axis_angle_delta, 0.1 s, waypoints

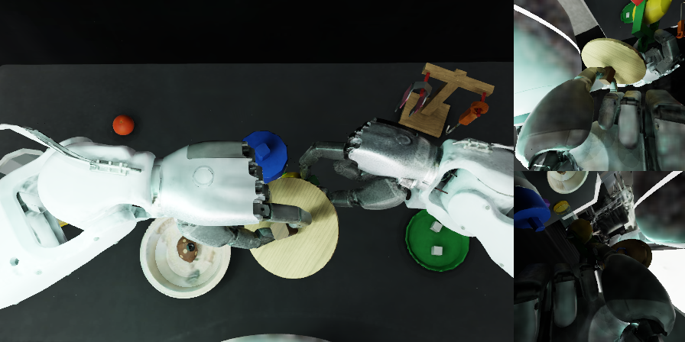R 378 -61 325, -20 80 -56, -90 -37 -21, 10, tips -46 -83 194, -46 -103 195, -26 -72 102, -8 -80 92, 10 -87 83. L 308 -15 404, -19 -61 -77, 40 -77 50, 17, tips -42 84 190, -43 111 191, -23 77 100, -6 82 91, 13 89 80. Camera 243 18 951, 24 -1 -97, -3 -100 0

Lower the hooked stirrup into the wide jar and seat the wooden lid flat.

right position: -0.2 0.5 1.0; rotation: -0.33 -0.58 0.75 1.4; gripper: 0.0; thumb: 0.0 0.0 0.0; index: 0.0 0.1 0.0; ring: 0.0 0.0 0.0
left position: 0.0 0.0 0.0; rotation: -0.21 -0.90 0.39 0.4; gripper: 0.0; thumb: 0.0 0.0 0.0; index: 0.0 -0.1 0.0; ring: 0.0 0.0 0.0
